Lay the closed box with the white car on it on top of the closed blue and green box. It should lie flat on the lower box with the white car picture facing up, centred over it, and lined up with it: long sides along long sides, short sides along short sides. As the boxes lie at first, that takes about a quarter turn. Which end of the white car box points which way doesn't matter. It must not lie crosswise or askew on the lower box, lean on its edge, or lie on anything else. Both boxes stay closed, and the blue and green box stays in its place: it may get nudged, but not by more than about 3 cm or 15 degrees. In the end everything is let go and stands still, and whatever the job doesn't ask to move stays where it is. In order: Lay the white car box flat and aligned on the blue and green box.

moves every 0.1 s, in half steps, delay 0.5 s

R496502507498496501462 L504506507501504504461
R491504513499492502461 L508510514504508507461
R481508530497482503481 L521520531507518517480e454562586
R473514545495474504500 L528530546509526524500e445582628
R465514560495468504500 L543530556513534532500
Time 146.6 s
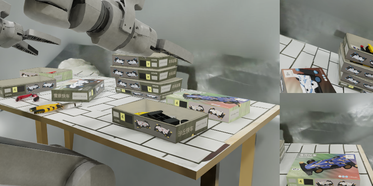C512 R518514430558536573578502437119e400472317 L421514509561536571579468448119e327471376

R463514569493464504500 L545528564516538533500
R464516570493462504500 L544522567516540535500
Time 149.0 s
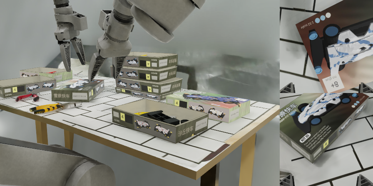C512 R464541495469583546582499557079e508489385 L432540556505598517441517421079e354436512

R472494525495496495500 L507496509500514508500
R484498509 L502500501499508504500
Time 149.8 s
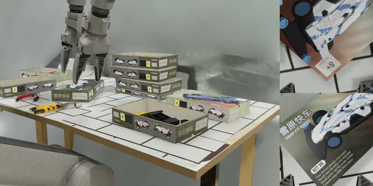C512 R452544505475592530576500565079e505471413 L428542560486598517421500439079e370424515

R498510499 L504510499
R495522497 L504522499
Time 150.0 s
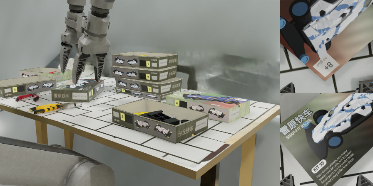C512 R452544506475592530576499565079e505470413 L429542560486598518421500439079e371423515

R497532497 L501532498
R502536499e514490492 L499536496e521494500
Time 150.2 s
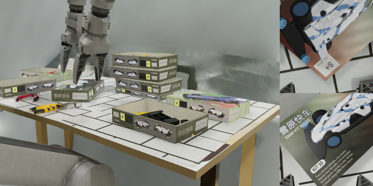C512 R453544506475592530576499565079e505470413 L429542560487598517421500439079e371423515

R502536501e517484493 L497536497e525490499
R510522512 L507522509
R505520505 L504520505
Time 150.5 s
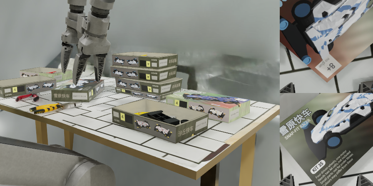C512 R452546506475592530576499565079e505471413 L430544561487598518421501439079e372424515

R502518501 L496522499
R502512501e508490498 L495512497e512492499
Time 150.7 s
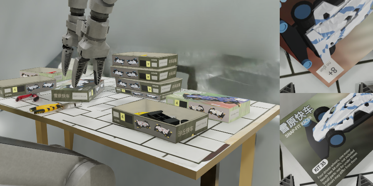C512 R451551505475592530576500565079e506470412 L429549559487598517421499439079e374424515

R500506500e508488500 L495506497e510488499
R504494507 L504494507
